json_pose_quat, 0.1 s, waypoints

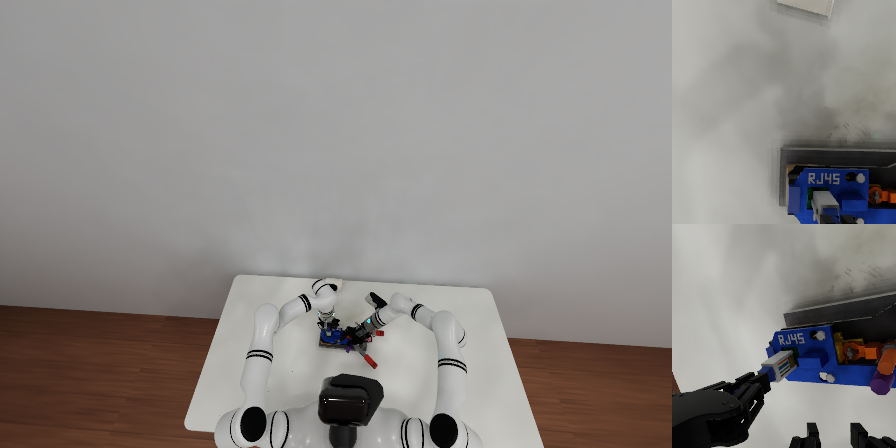R 332 -3 158, -17 62 -77, -29 -78 -56, 30. L 380 72 158, -9 1 -100, -6 -100 -1, 11. Camera -51 22 1338, 66 3 -75, 4 -100 0
{"right": {"position": [0.332, -0.003, 0.158], "rotation": [0.314, -0.934, 0.114, 0.130], "gripper": 0.030}, "left": {"position": [0.380, 0.072, 0.158], "rotation": [0.006, -0.999, 0.029, 0.043], "gripper": 0.011}}

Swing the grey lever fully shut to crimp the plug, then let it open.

{"right": {"rotation": [0.317, -0.932, 0.114, 0.132]}, "left": {"position": [0.380, 0.072, 0.149], "rotation": [0.007, -0.998, 0.030, 0.047], "gripper": 0.000}}
